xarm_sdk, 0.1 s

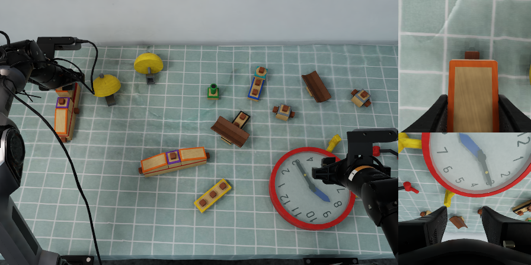R 234 -297 138, 52 -2 -85, -2 100 -4, 47. L 470 353 68, 28 0 -96, 0 -100 0, 31. Camera -7 -3 852, 40 0 -92, 1 -100 0
right.set_servo_cartesian([233.8, -297.0, 138.4, -177.3, 31.4, -177.6])
right.set_gripper_position(402)
left.set_servo_cartesian([470.1, 353.3, 67.5, 179.8, -16.4, 0.2])
left.set_gripper_position(267)

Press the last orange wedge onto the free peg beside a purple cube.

right.set_servo_cartesian([236.3, -298.9, 145.4, -177.1, 32.9, -177.5])
right.set_gripper_position(410)
left.set_servo_cartesian([465.3, 352.3, 56.6, 179.8, -14.9, -0.8])
left.set_gripper_position(0)
